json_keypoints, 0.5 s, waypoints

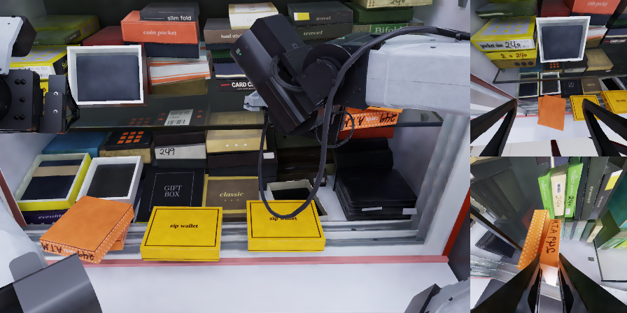R 288 -142 288, 85 -45 -27, 23 -12 96, 25. L 191 272 303, 84 -1 -54, -1 -100 0, 98. Camera -228 -9 495, 85 3 -52, 4 -100 -1
{"right": {"points": [185.3, -88.2, 319.7, 282.4, -139.2, 266.1, 293.0, -144.8, 309.6]}, "left": {"points": [90.4, 273.1, 368.0, 190.7, 213.1, 302.9, 191.5, 331.3, 302.4]}}

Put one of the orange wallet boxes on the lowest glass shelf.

{"right": {"points": [183.1, -90.8, 354.3, 280.5, -142.4, 304.3, 289.3, -145.5, 334.9]}}
